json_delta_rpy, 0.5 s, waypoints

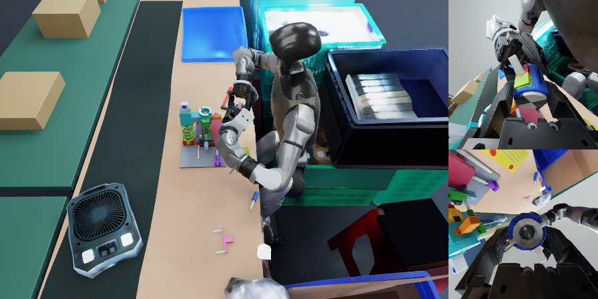R 173 -8 200, 18 85 -49, -80 42 44, 60. L 171 -6 201, -30 -94 -16, -76 34 -56, 46. Camera 260 737 948, -3 -61 -79, -100 5 0

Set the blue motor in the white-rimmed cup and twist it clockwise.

{"right": {"position": {"x": -8.1, "y": -36.2, "z": 21.4}, "rotation": {"roll": -0.1, "pitch": 0.1, "yaw": 0.1}, "grip": 0.74}, "left": {"position": {"x": 0.1, "y": 0.4, "z": 0.3}, "rotation": {"roll": 0.0, "pitch": -0.2, "yaw": 0.0}, "grip": 0.00}}
